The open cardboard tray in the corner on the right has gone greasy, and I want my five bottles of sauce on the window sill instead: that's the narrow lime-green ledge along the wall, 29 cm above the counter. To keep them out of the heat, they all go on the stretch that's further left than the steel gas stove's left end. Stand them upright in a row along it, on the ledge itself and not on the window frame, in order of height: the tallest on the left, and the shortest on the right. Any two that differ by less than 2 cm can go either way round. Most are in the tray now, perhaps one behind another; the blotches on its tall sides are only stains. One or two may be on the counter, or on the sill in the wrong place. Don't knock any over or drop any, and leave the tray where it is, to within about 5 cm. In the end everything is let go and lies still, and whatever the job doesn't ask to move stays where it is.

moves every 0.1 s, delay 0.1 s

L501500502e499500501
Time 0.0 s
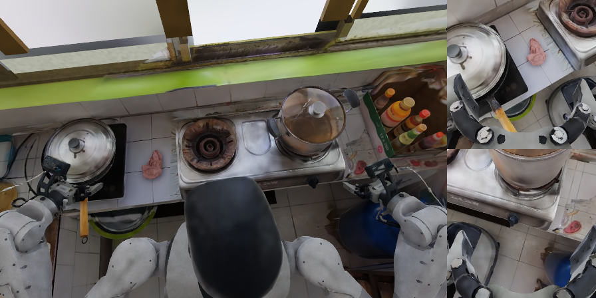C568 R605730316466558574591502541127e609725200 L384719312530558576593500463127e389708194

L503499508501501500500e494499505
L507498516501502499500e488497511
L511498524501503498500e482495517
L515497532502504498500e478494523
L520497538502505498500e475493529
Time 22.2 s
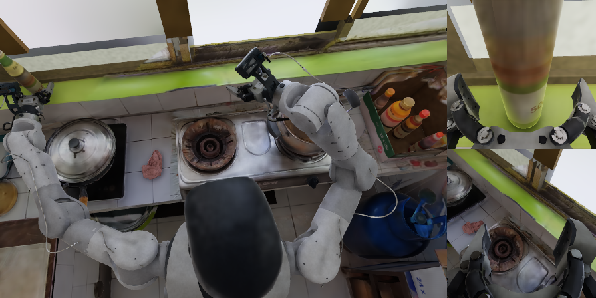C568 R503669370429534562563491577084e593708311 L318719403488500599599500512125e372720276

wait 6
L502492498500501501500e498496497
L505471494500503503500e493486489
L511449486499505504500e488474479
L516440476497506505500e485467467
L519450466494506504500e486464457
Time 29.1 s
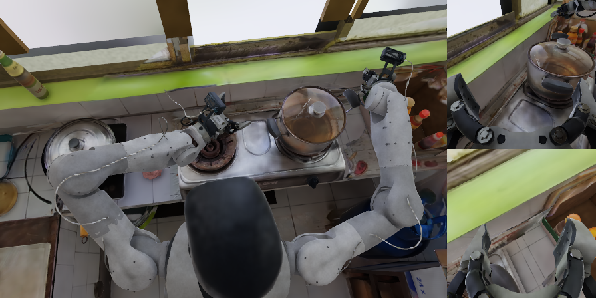C568 R644726411532549581591507460084e620711283 L510709369580500561561500420126e406662295

R591532461498520496500e509505483
R598537451496522497500e510506480
R555521468497513497500e505504489
R518506489499504498500e502501496
R503500499
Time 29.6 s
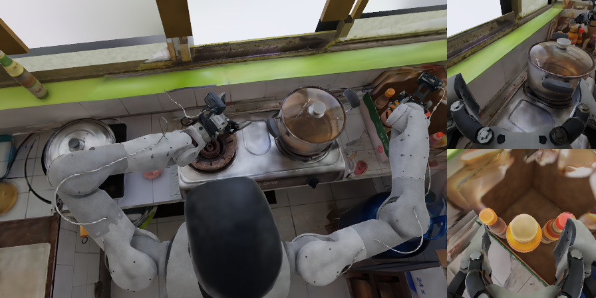C568 R679740394555550567577500436084e624713275 L510709369580500561561500420126e406662295

hold
hold
hold
R502504503501500500492
R503510505501500500492
R504515505499500500494
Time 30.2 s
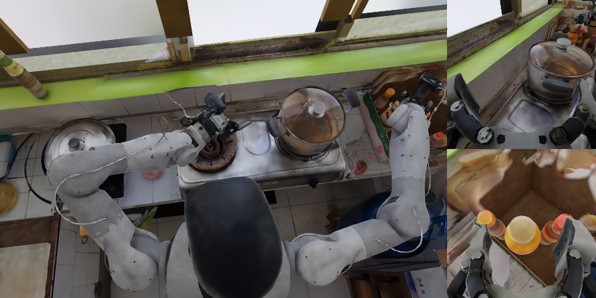C568 R680741394555549567577501436080e624714276 L510709369580500561561500420126e406662295

R504515505
R503512504
R502512503
R502512504
R502512504
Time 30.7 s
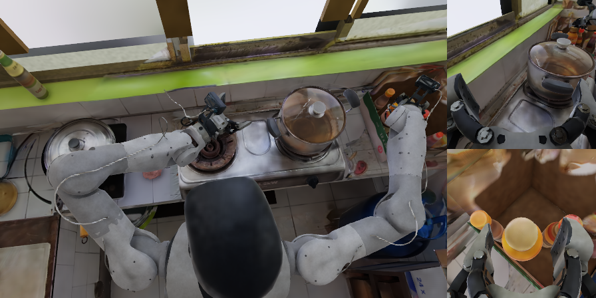C568 R682746396555550567577501436076e623715278 L510709369580500561561500420126e406662295

R503511504
R502510504
R502509503
R501507503
R501504502500500500460
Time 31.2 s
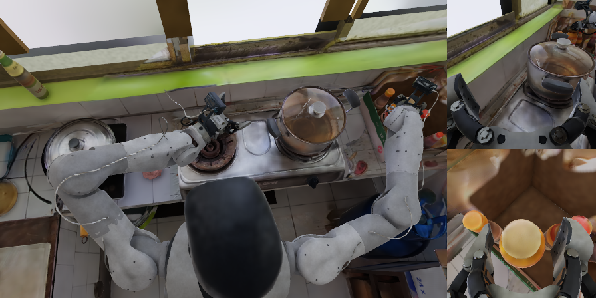C568 R683751398555550567577500436076e621716281 L510709369580500561561500420126e406662295

R500502501500500500460
R499501500500500500460
R499501500500500500460
R499501500500500500460
R500501500500500500460
